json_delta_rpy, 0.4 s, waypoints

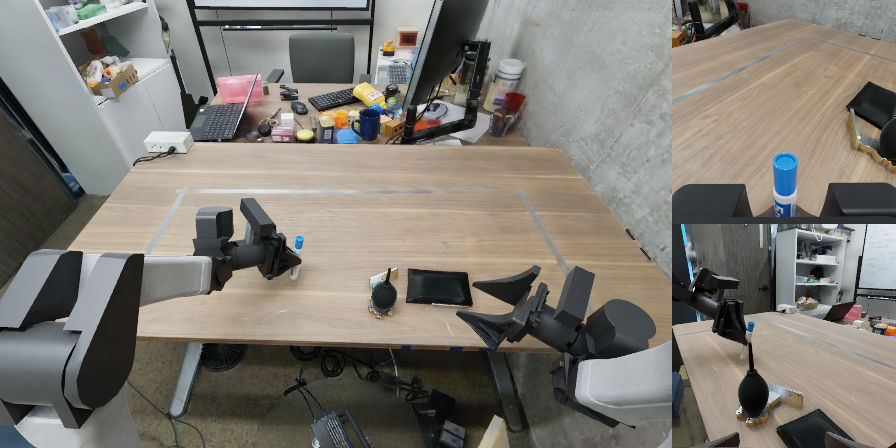R 331 -229 112, 60 80 0, 80 -60 0, 74. L 454 117 67, 52 -78 -36, -81 -58 7, 15. Camera 27 13 633, 69 2 -72, 2 -100 0

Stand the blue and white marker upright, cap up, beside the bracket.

{"right": {"position": {"x": 0.2, "y": 0.0, "z": 0.0}, "rotation": {"roll": 0.0, "pitch": -0.1, "yaw": 0.1}}, "left": {"position": {"x": -36.4, "y": -30.0, "z": 31.5}, "rotation": {"roll": -9.3, "pitch": -11.2, "yaw": -11.5}, "grip": 0.00}}
